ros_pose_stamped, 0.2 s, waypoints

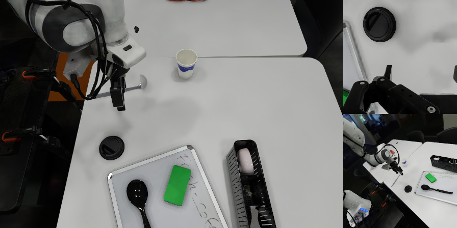R 450 -14 123, -5 -20 -98, -5 98 -20, 88. Camera 585 -363 682, 1 46 -89, 100 -5 -1
pose: {position: {x: 0.4497, y: -0.0139, z: 0.1226}, orientation: {x: 0.022, y: -0.994, z: 0.102, w: 0.029}}
gripper: {position: 0.0878}

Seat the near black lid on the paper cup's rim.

pose: {position: {x: 0.4086, y: -0.0920, z: 0.1115}, orientation: {x: -0.200, y: -0.979, z: 0.029, w: 0.007}}
